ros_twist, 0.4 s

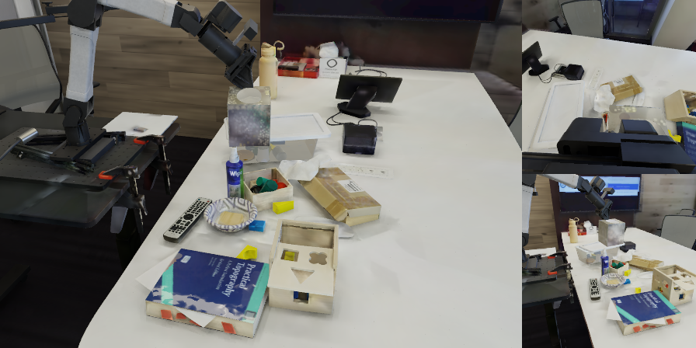R 485 108 339, 72 16 -67, 17 -98 -6, 4. Camera 704 -1005 726, -14 85 -50, 99 16 0

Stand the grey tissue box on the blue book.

twist: {linear: {x: -0.006, y: -0.116, z: -0.008}, angular: {x: 0.01, y: 0.02, z: -0.13}}
gripper: {position: 0.000}
